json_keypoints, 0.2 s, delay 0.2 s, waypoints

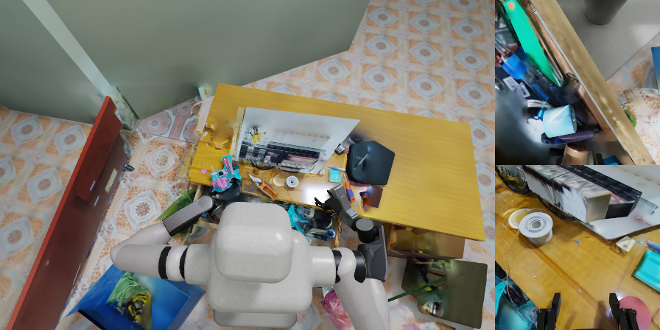R 305 -297 149, 67 38 -64, 50 -87 0, 62. L 249 179 53, 12 -2 -99, -71 69 -10, 44. Camera -24 19 1289, 39 2 -92, 2 -100 -2
{"right": {"points": [225.1, -343.0, 225.4, 285.1, -261.6, 148.9, 325.8, -332.6, 149.0]}, "left": {"points": [234.4, 181.5, 172.5, 226.4, 201.0, 50.1, 272.1, 156.7, 56.7]}}

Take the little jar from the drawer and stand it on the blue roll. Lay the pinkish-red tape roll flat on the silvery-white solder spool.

{"right": {"points": [213.7, -344.2, 238.1, 287.5, -275.8, 161.3, 315.5, -351.7, 163.2]}, "left": {"points": [234.8, 181.7, 172.3, 226.6, 201.5, 50.0, 272.1, 157.3, 56.4]}}
